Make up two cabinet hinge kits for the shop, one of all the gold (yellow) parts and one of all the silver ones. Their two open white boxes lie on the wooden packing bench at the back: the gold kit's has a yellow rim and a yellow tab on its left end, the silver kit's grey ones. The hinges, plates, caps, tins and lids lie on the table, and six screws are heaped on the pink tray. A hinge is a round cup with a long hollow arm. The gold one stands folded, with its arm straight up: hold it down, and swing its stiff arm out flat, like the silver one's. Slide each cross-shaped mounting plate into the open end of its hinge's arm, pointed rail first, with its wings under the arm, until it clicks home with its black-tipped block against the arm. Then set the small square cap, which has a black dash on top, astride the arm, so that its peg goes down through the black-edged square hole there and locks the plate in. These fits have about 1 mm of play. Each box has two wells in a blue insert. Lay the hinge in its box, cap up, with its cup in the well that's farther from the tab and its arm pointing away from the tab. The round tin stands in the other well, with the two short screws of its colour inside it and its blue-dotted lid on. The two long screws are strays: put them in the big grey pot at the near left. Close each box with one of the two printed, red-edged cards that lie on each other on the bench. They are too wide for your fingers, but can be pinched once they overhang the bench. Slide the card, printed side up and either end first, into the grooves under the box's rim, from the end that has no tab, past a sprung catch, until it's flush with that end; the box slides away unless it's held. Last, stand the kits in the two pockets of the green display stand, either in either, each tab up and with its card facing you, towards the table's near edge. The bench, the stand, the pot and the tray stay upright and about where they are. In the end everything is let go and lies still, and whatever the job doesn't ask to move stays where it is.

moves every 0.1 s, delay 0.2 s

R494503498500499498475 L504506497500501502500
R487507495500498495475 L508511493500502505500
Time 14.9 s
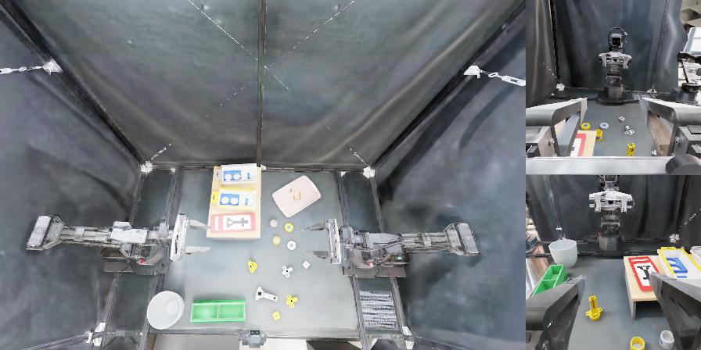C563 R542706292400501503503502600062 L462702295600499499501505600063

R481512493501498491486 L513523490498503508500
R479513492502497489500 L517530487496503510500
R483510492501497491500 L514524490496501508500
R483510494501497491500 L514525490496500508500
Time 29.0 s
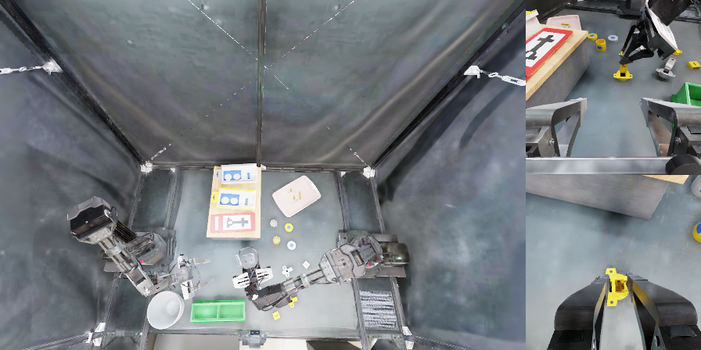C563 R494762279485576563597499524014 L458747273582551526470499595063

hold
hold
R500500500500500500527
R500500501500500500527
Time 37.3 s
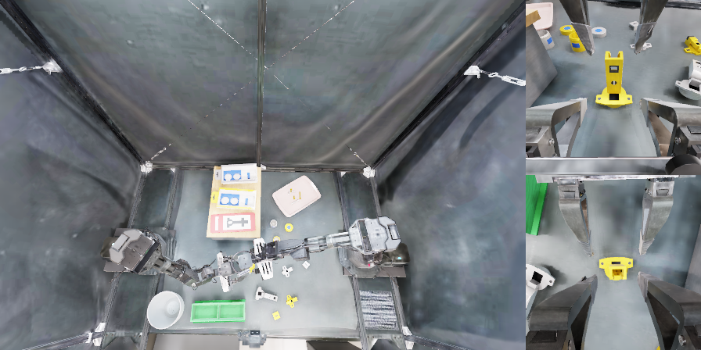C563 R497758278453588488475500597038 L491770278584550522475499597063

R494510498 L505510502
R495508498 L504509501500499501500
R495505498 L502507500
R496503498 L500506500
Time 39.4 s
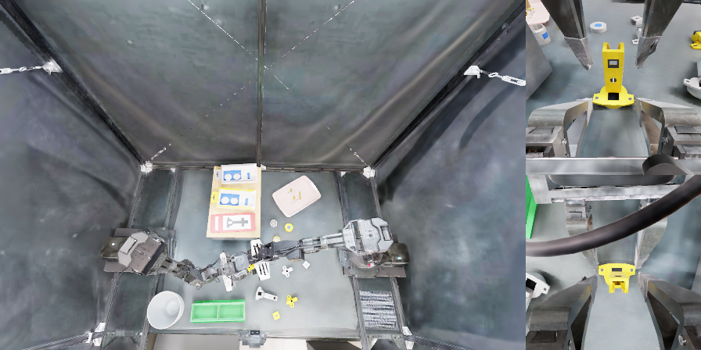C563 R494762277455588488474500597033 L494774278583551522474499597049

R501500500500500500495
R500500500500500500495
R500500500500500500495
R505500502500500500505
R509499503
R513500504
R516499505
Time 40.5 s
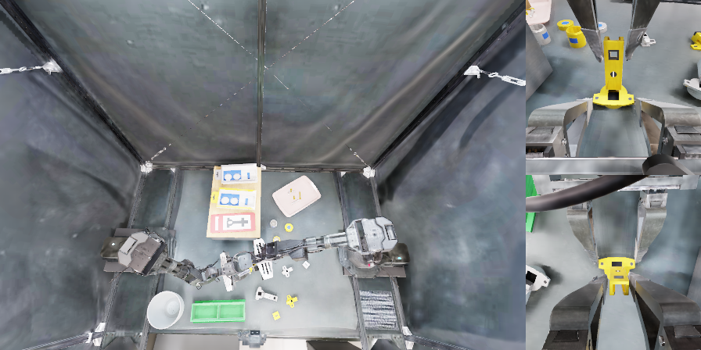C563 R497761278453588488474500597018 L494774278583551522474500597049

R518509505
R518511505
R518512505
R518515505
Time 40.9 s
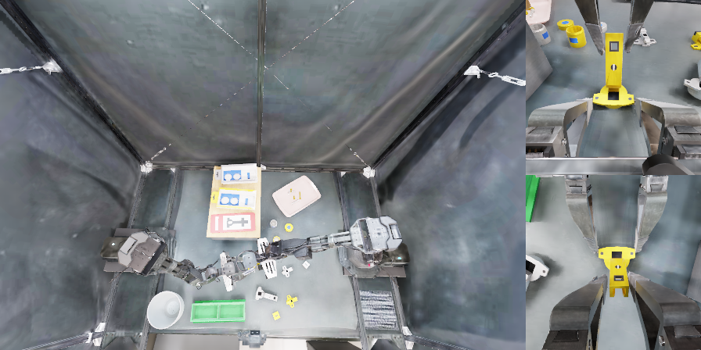C563 R501762279453587488474500597018 L494774278583551522474500597049

R518517505500500497500
R517519505500500496500
R516521505500500496500
R517523504501500496500
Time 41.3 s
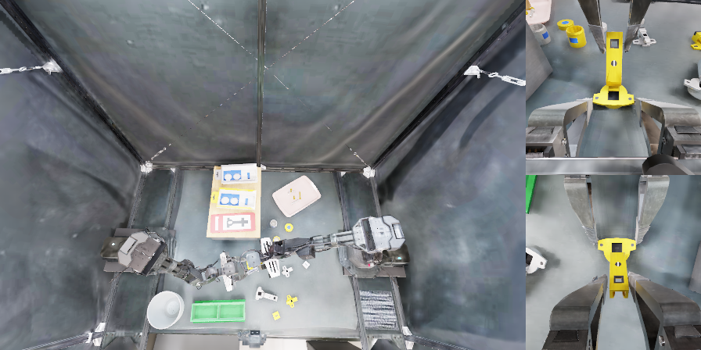C563 R503764280451587487474500597018 L494774278583551522474500597049

R515521504501500496500
R513522504501500495500
R512521503501499495500
R511521503501499496500
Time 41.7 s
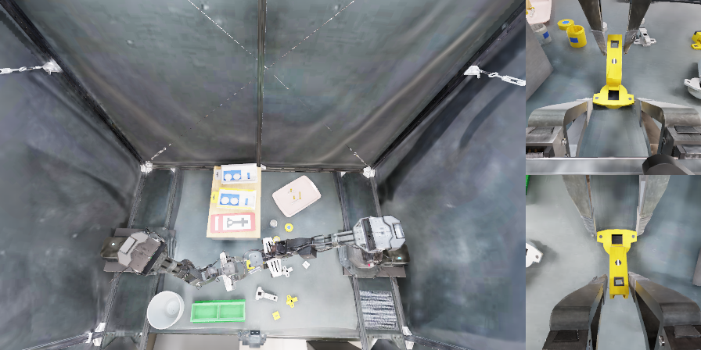C563 R505766280451586488475500597018 L494774279583551523474500597049

R511521503500500496500
R508520502500500497500
R508520502500500497500
R507516502500500497500
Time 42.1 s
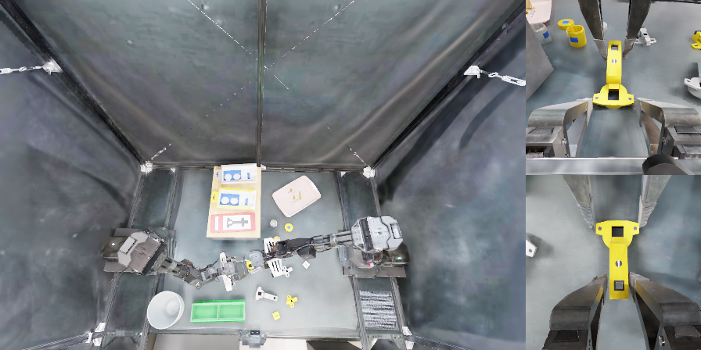C563 R507770281453587488475500597018 L493774279583551523474499597049

R507512502
R507510502
R506508502
R506508502
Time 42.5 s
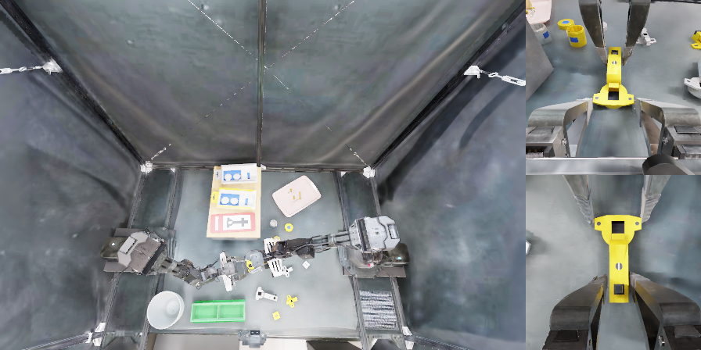C563 R507773281453587488475500597018 L493774279583551523474499597049

R506508502
R505507501
R505506501
R505505501
R505505501
R504503501
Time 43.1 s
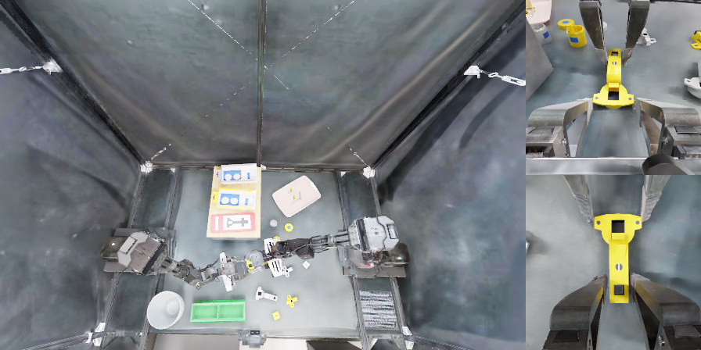C563 R507773281453588488475500597018 L493774279583551523474499597049

R504503500
R504499500
R504494501
R503494500501499499516
R502495500500500499516
R499494500500500501510 L499501500
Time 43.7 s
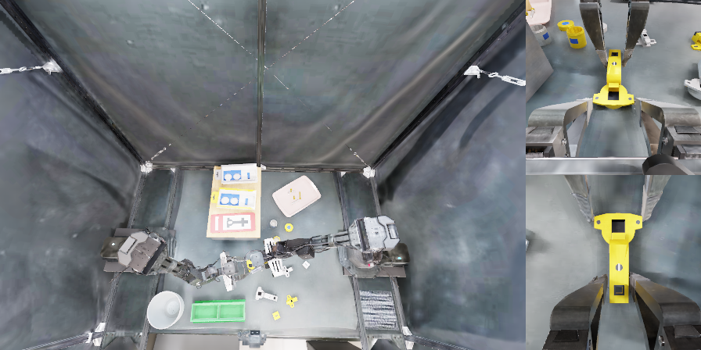C563 R509774281455588488474500597020 L494774279583551522474499597049

R496492500
R495492500
R494491500
R494491500
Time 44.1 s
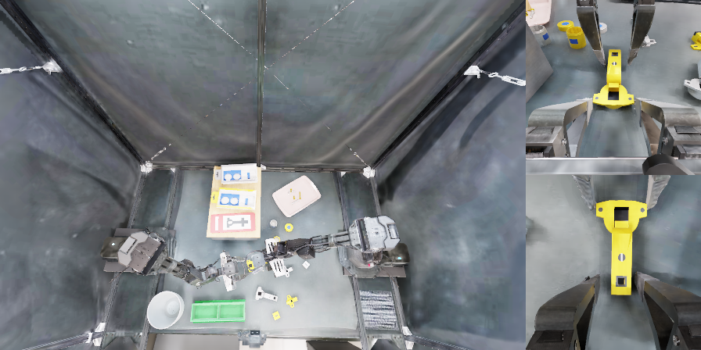C563 R510775281457590488473500596033 L494774279583551522474499597049

R495492500
R496495500
R496491499500501502500
R497485499500501503500
R502481495500498504500
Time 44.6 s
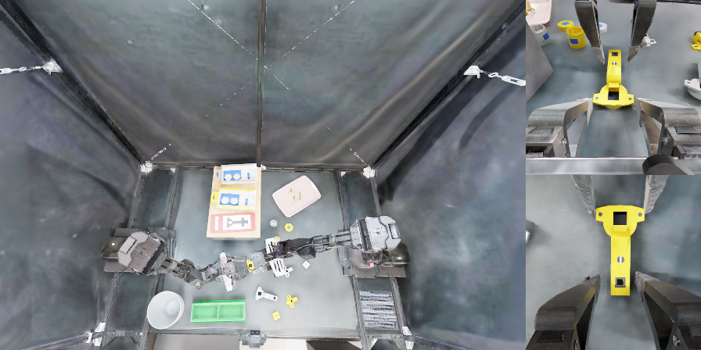C563 R510773281456589488474500597033 L494774279583551523474499597049

R508481490500497504500
R520488481500497501500
R529495473500496499500
R525500478500497498500
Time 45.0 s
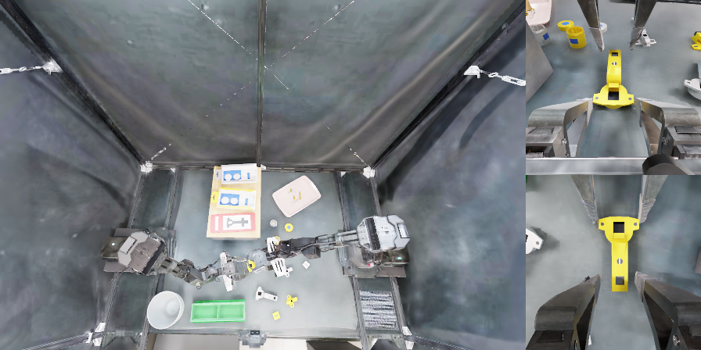C563 R510766280451586488475499597033 L494774279583551523474499597049

R525502478501497498500
R529503477501498497500
R531504474501498497500
R532505472501497497500
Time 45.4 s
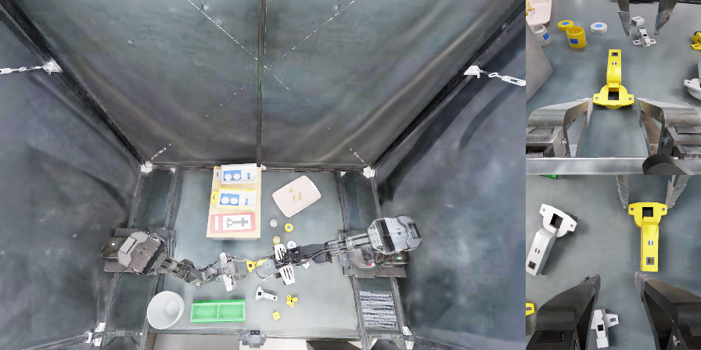C563 R518764272452587486473500596033 L494774279583551523474499597049

R533506472501496498500
R532506474501496498500
R532508474501495498500
R532509475502495498500
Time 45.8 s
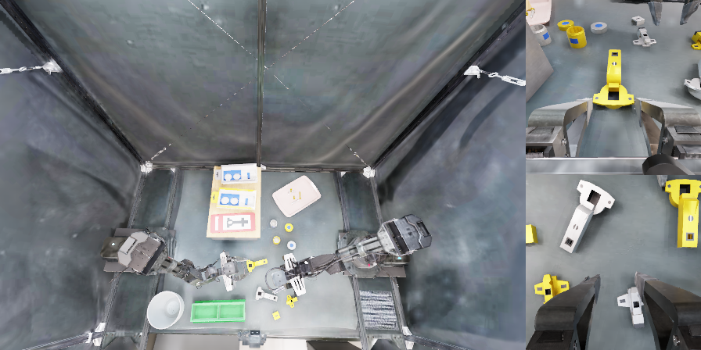C563 R528764262454587485472501596033 L494774279583551523474499597049

R530509477502495498500
R521507484502495499500
R518509488502496498500
R517511490502497498500
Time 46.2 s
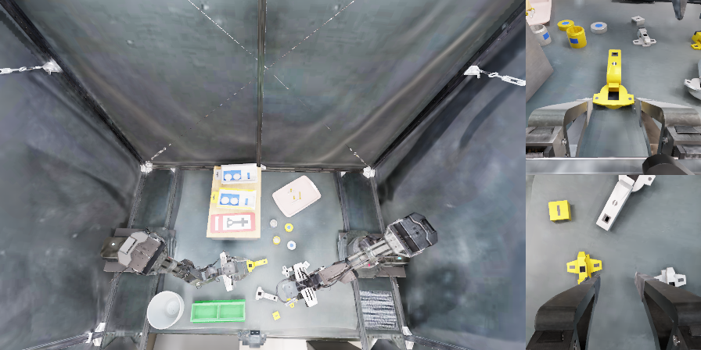C563 R538765254455588483468502595033 L494774279583551523474499597049

R517512490502497498500
R515510491502496498500
R513509493502497498500
R511509495502498498500
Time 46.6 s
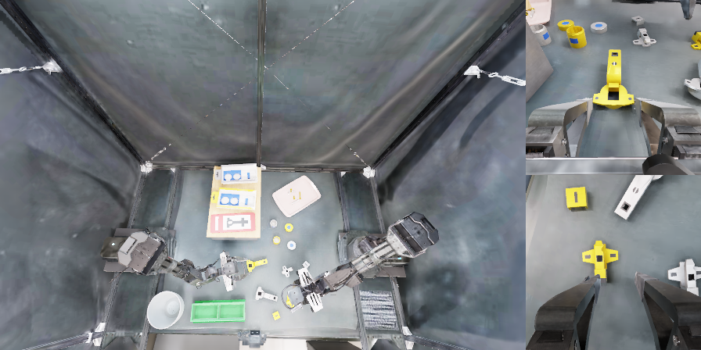C563 R542766250456588483466501594033 L494774279583551523474499597049

R511509496502498498500
R511509496502497498500
R511509495502497498500
R509508496502498498500
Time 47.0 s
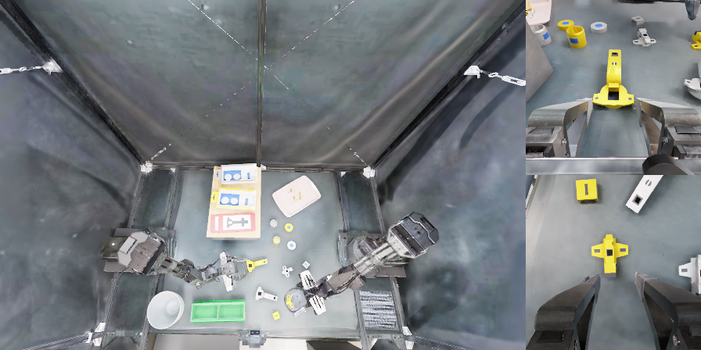C563 R545767248456588482465501594033 L494774279583551523474499597049

R508508499502498498500
R506508501
R505508502
R504507501
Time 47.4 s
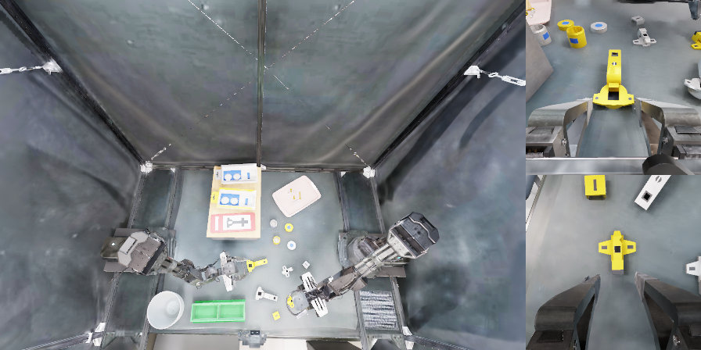C563 R546767246457588482464501593033 L494774279583551523474499597049

R505508502
R504507501
R503505501
R501503501
hold
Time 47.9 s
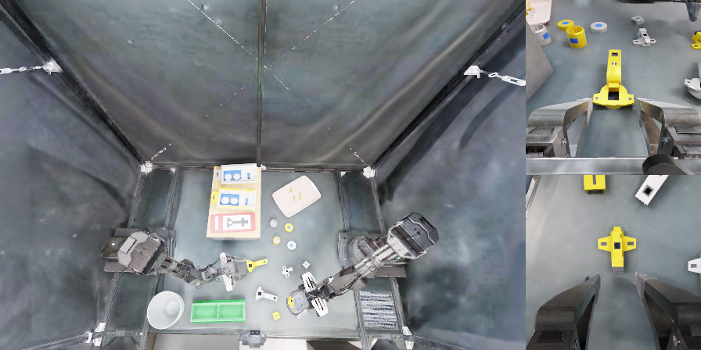C563 R547768246458589483464501593033 L494774279583551523474499597049

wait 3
R499501499
R497503499500501499500
R494506498
R492507497501501498500
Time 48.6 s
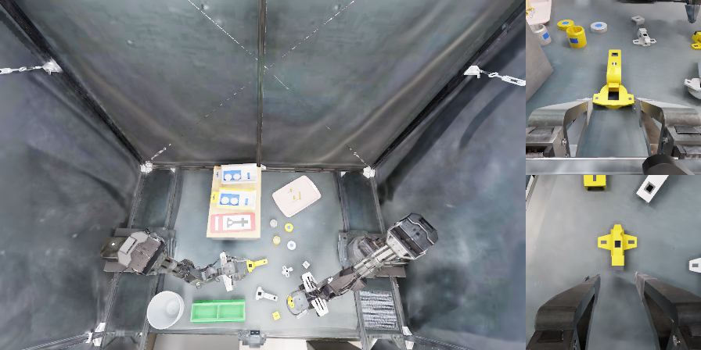C563 R547769247459589483463500593033 L494774279583551523474499597049

R490504496
R490503497
R491503498500501500500
R491504498500502500500
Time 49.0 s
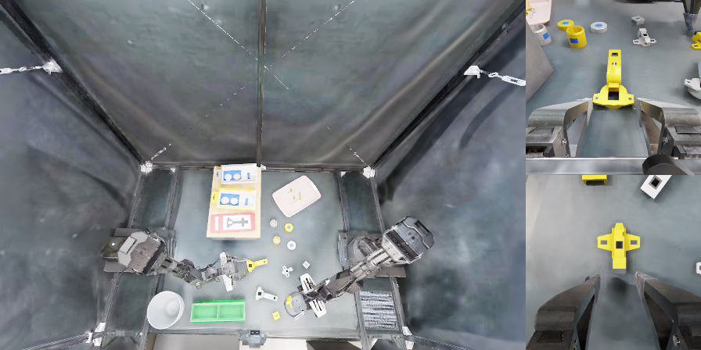C563 R547773246461591485462500593033 L494774279583551523474499597049

R490503498500502500500
R491502498500501500500
R492499498
R493497499
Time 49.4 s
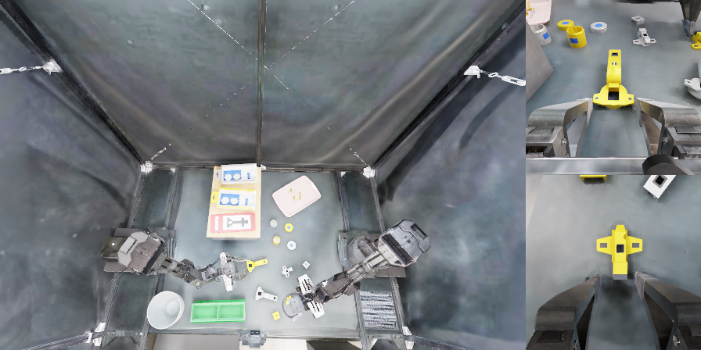C563 R546776246463592486462499593033 L494774279583551523474499597049

R493496499
R494496499
R494496499
R495497500
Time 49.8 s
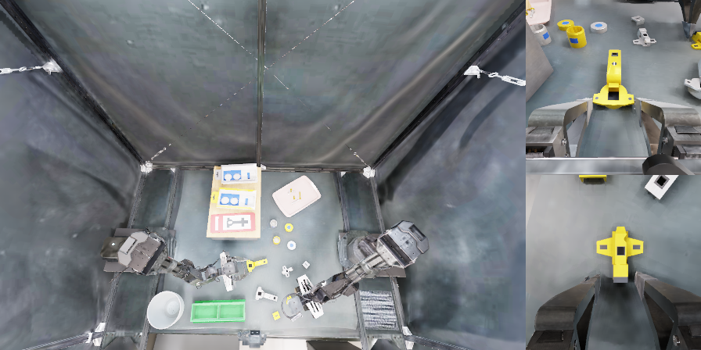C563 R545776245463592486462499593033 L494774279583551523474499597049

R497498500
R498499500
hold
hold
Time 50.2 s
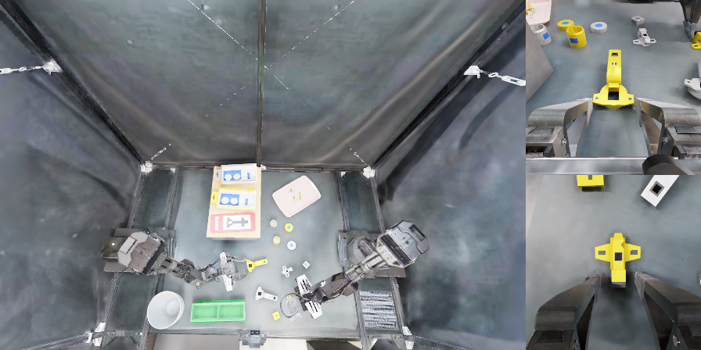C563 R544775245462591486463499593033 L494774279583551523474499597049

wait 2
R501500501500500500467
R501500501500500500467
R501500500500500500481
R501500500500500500487
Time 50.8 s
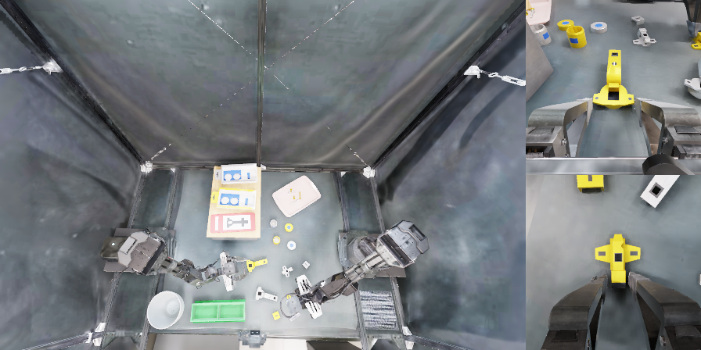C563 R544775245462591486463499593016 L494774279583551523474499597049

R500500500500500500487
R501500500500500500487
R499494504499501501490
R498487509498503503490
R494478522498504505490
R492474533498505505490
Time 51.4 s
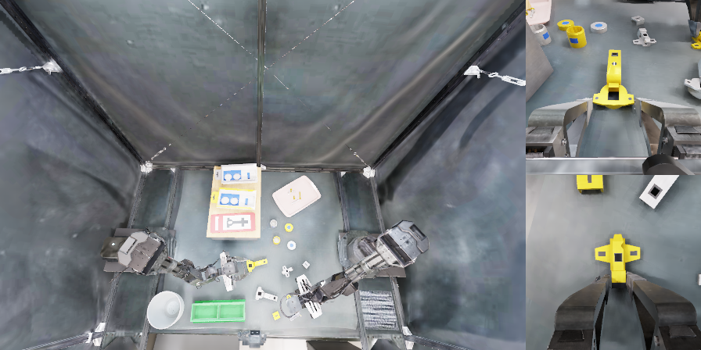C563 R543774246461591485464500593013 L494774279583551523474499597049

R489475538499506505490
R490479539499506504490
R491482537499505503490
R495489524499503502490
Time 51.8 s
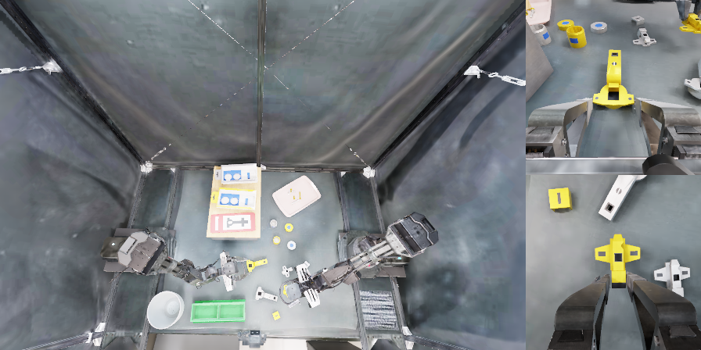C563 R539765256454588486469499595013 L494774279583551523474499597049

R494492524499504501490
R493493529500504501490
R489491537500506502490
R492493526500505501490
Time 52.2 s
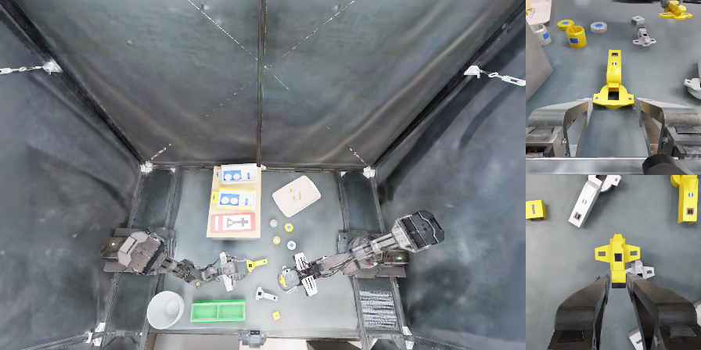C563 R536761266451586487472499596013 L494774279583551523474499597049

R490500524500504499490
R485504526501503498490
R482506531500504498490
R487505523500504498490
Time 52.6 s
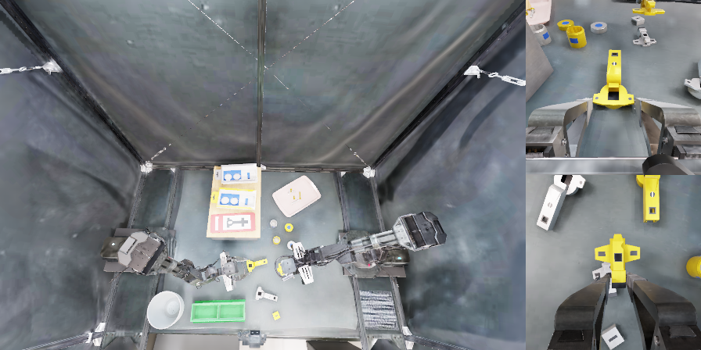C563 R533760276450586490476497597013 L494774279583551523474499597049

R490510513499502497490
R491514506500499496490
R492516506500498495490
R493514506499499496490
